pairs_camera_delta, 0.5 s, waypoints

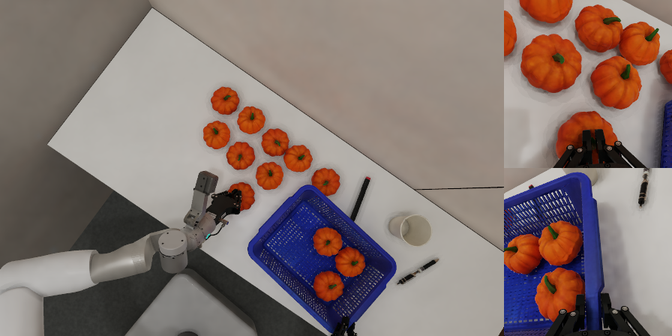R 256 411 891, 34 -68 65, 68 66 33, 17. L -41 70 945, 51 -45 73, 86 31 -41, 5. Camera 1012, 0 -8 -100

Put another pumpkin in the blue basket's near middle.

R: position x=+0 y=+0 z=+0 grip=-17 | L: position x=+9 y=+5 z=-67 grip=-5
